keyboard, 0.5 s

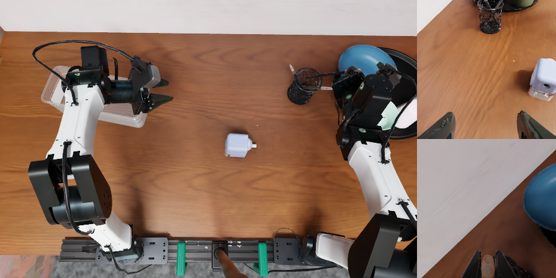R 382 649 415, 25 33 91, 71 57 -40, 9. L -106 673 367, 87 43 24, 27 -1 -96, 43. Camera 895, 1 94 33, 100 -1 0

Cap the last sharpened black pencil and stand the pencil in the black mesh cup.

R> a4 f57 w20 e1 x9 L> f1 w1
